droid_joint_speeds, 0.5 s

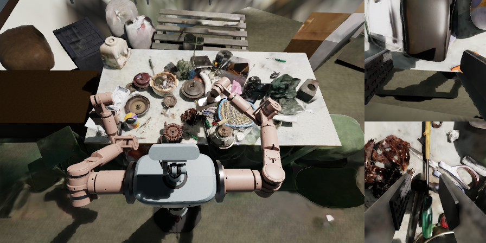R joints -16 77 22 -65 62 86 24, 568 -193 93, 24 10 -97, 37 -93 0, 32. L joints -128 -106 84 -104 27 138 15, 423 434 101, 1 3 -100, 2 -100 -3, 82. Camera -154 -8 1279, 46 -3 -89, -2 -100 2

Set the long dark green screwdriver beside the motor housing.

[-0.02, -0.01, 0.00, 0.04, 0.01, -0.04, -0.05, 0.68, 0.00, 0.00, 0.00, 0.00, 0.00, 0.00, 0.00, 0.00]
